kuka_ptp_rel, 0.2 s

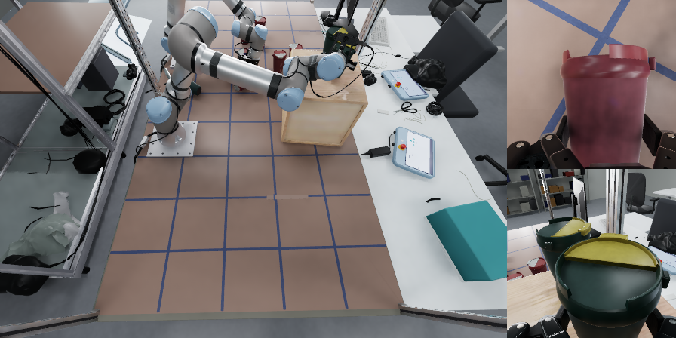R joints 70 -61 67 -115 -27 -69, 816 -280 425, 44 79 -43, 87 -49 -1, 79. L joints -106 -112 -111 -61 76 136, 413 52 43, -28 -17 -94, -51 86 0, 76. Camera 422 -1121 993, 2 48 -87, 100 -2 1

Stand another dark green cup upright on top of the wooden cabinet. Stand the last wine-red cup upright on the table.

R: PTP_REL {A1 -0.02, A2 -0.01, A3 -0.09, A4 0.14, A5 -0.03, A6 -0.03}
R: GRIP(37.8)
L: PTP_REL {A1 0.00, A2 0.10, A3 0.06, A4 -0.12, A5 0.01, A6 0.02}
L: GRIP(36.2)
